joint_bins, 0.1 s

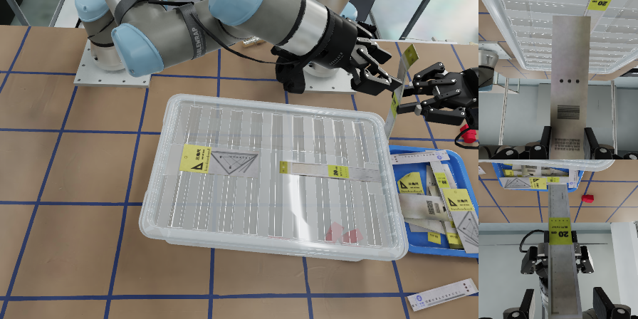R joints 120 -66 77 -146 -38 142, 482 295 459, -1 91 -43, -100 -1 0, 59. L joints -49 -102 -85 -145 45 -21, 480 358 381, -1 -94 -34, 100 -1 0, 34. Camera 870 7 830, -49 6 -87, 2 100 6

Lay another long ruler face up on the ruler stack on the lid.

128 128 128 128 128 128 173 128 128 128 128 128 128 66
